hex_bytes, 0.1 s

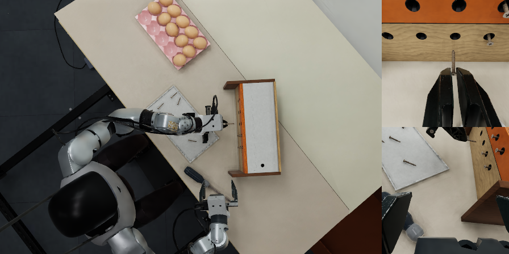R 85 1109 -136, 2 49 87, 99 -16 7, 82. L 110 1156 53, 84 54 5, 6 0 -100, 5. Camera 1221, 0 100 4, 100 0 0

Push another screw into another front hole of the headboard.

8008008008008008000007FE7FD805800800800FFF
